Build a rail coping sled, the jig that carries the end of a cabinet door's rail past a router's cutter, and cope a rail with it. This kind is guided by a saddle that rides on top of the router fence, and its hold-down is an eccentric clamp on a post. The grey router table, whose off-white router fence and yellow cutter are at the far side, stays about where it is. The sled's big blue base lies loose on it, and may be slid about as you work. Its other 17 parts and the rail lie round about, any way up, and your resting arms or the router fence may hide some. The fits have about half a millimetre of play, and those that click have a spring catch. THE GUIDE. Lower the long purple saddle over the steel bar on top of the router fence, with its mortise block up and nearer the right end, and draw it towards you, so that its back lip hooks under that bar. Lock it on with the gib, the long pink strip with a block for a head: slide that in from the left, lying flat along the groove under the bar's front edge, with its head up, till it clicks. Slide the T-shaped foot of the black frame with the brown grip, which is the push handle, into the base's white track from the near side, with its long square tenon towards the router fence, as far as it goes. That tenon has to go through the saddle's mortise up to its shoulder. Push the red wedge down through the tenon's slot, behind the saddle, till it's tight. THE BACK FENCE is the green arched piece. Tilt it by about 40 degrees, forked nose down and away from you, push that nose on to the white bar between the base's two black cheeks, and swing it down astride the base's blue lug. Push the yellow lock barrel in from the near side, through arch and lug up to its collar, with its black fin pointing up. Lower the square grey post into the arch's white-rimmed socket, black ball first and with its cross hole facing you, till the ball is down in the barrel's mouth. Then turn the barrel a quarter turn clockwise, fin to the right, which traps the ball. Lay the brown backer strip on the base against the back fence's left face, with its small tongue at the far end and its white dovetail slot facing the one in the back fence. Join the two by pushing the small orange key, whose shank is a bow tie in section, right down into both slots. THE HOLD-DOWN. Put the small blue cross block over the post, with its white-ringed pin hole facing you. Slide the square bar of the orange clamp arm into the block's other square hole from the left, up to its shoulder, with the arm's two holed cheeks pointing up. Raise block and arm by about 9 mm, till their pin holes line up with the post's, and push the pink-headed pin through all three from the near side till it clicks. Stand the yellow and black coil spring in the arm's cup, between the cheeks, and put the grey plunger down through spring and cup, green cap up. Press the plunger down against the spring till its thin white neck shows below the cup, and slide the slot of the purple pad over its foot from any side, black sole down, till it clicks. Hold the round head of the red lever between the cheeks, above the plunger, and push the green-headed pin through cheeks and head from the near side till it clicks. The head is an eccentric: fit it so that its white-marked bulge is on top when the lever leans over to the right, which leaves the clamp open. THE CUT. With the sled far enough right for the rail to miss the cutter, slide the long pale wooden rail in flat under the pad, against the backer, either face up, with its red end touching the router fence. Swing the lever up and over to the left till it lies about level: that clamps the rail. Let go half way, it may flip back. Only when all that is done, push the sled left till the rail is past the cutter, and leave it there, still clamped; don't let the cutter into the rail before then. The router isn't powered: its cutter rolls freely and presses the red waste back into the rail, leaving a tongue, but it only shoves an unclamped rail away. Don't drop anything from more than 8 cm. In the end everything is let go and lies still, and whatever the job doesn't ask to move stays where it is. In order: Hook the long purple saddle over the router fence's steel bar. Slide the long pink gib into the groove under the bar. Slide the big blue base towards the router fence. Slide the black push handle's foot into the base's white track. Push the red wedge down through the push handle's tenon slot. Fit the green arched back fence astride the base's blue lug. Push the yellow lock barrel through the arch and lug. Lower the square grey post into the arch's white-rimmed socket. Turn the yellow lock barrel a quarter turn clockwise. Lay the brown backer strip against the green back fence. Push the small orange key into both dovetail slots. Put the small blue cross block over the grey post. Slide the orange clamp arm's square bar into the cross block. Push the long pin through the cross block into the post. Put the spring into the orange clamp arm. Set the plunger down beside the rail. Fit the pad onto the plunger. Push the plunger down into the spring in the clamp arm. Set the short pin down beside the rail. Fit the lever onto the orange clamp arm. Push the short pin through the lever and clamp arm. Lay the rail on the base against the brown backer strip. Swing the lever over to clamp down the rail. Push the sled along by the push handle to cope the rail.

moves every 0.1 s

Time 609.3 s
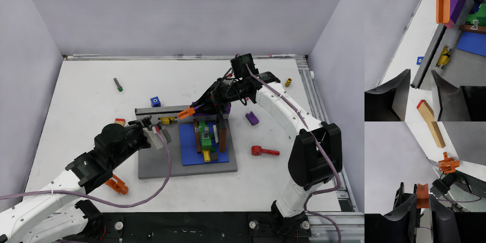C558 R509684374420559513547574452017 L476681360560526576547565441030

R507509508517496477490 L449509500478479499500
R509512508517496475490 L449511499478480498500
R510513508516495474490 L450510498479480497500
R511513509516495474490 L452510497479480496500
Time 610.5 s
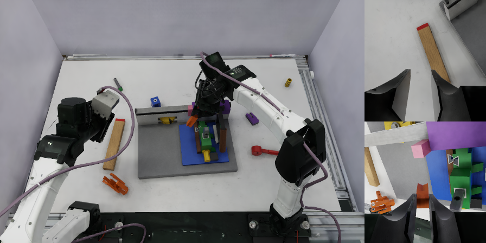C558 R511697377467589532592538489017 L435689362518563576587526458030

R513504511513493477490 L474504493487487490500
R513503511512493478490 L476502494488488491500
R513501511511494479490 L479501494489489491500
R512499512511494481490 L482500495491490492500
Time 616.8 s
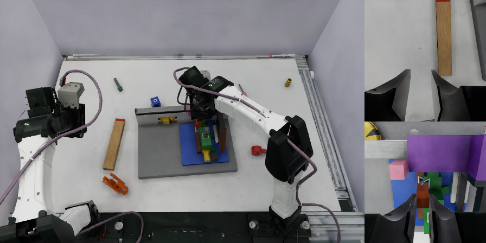C558 R515708380495588546600501508017 L418692361510576564599501483030

R501504500
R501504500
R501503500
R500502500
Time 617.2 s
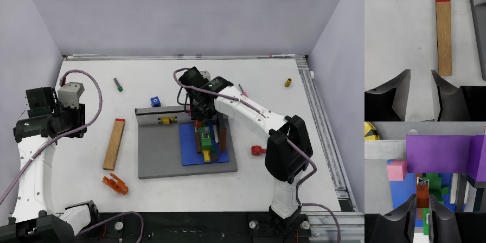C558 R515708381496588546600501508017 L418692361510576564599501483030

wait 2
R500503499
R500504499
R500505499
R500504500
R499503500
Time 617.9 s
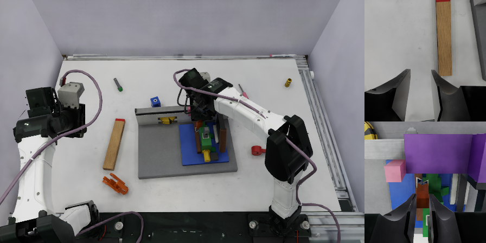C558 R515710380496589546600500508017 L418692361510576564599501483030

R499503500
R499503500
R499502500
hold
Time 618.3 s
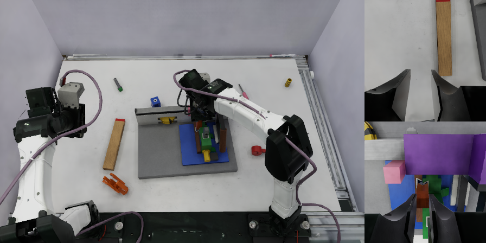C558 R515711380496589546600500508017 L418692361510576564599501483030

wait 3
R500502500
R500504499
R500505500
R500505500
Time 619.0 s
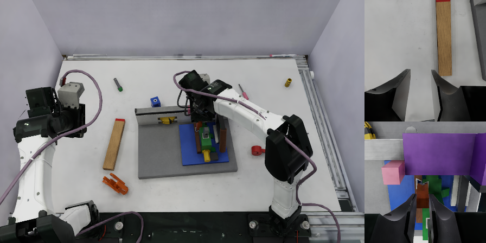C558 R515712380496589546600500508017 L418692361510576564599501483030

R499505501
R499505500
R500507500
R500508500
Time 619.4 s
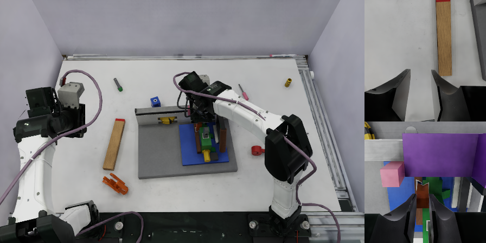C558 R515713380496589546600500508017 L418692361510576564599501483030

R500508500
R500500500
hold
R500499500
R500498500
R500497499
R500496499
R500496499
R501496499
R500495499502500501490
R500494499504501501490
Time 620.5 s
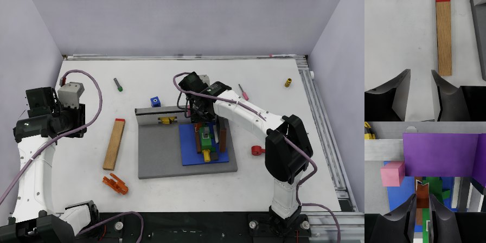C558 R515713380496588547600500509017 L418692361510576564599501483030

R500494500505501501490
R500494501505501502490
R500494502504501502490
R500495504504501502490
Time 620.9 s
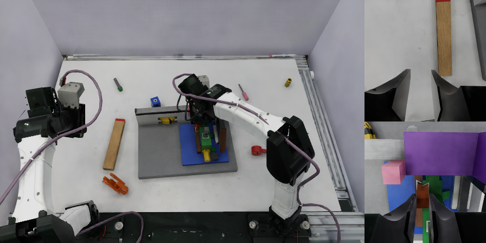C558 R515713380496587549600499509017 L418692361510576564599501483030

R500495504503501502490
R500493504503501502490
R500493504503501502490
R500494505503501502490
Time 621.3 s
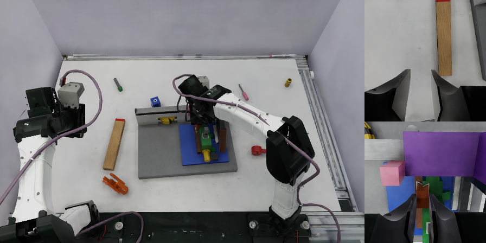C558 R515714380496587549600499509017 L418692361510576564599501483030

R500495505503501502490
R500495505503501502490
R500496505503501502490
R500496504503501502490
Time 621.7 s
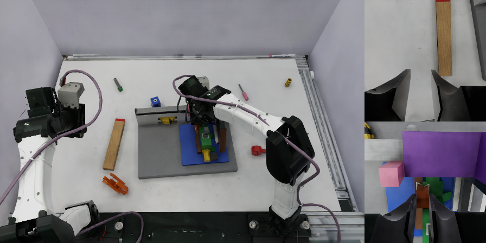C558 R515715380496587550600499509017 L418692361510576564599501483030

R500496503503501502490
R500497502503501502490
R500496502503501502490
R500496502503501502490
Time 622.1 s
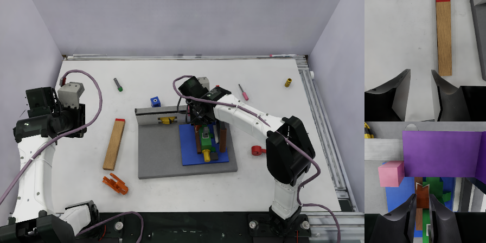C558 R515715380496586550600500509017 L418692361510576564599501483030

R500496502
R500496502
R500496503
R500496503
R500496503
R500496502
R500496503
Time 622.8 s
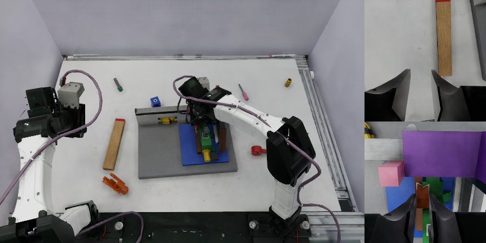C558 R515715380496586551600500509017 L418692361510576564599501483030

R500496502
R500495501
R500495500502501501514
R500494499502501501511
R500494499501501501510
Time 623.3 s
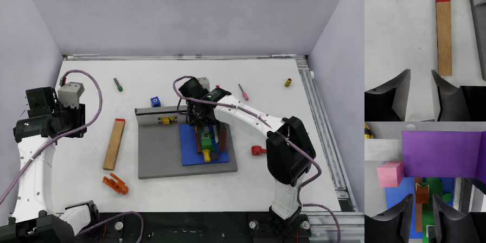C558 R515715380496586551600499509028 L418692361510576564599501483030

R500492499
R500491499
R500490499
R500490499
R500489499
R500489499
R500489499
R500489499
R500489499
R500489499
R499489500
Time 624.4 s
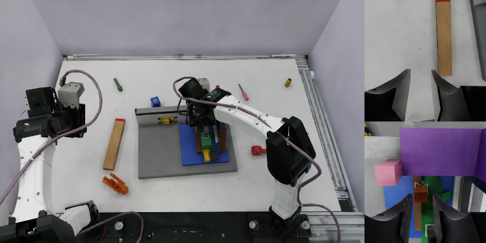C558 R516716379497586550600498509028 L418692361510576564599501483030

R498489501502501502500
R497489502502501503500
R497491502502501503500
R497492502502500502500
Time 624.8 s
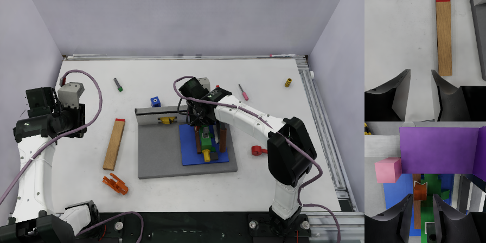C558 R516715379497586551600499509028 L418692361510576564599501483030

R497493502
R497493502
R497493502
R497493502
R497493502
R497493502
R498494502
R498496502
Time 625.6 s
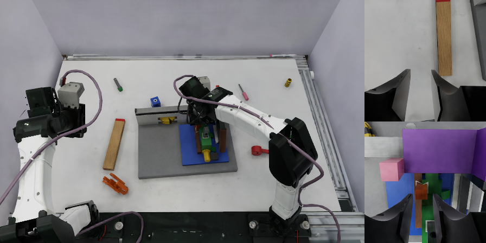C558 R515713379496586552600500509028 L418692361510576564599501483030

R499499501
hold
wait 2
R500491498 L503499508498497499500
R500482495 L506497516495495498500
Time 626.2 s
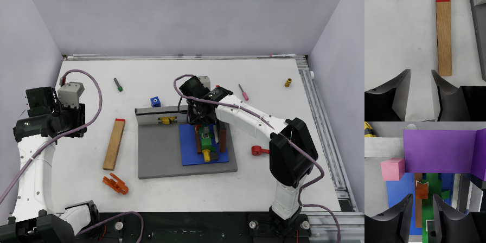C558 R515712379495585552600500509028 L417691362510577563599501484030

R500473492 L512496528493491497536
R502469489 L518497535490487496536
R504475488 L517499529490486496526
R506482488498501498500 L517502528490484497500
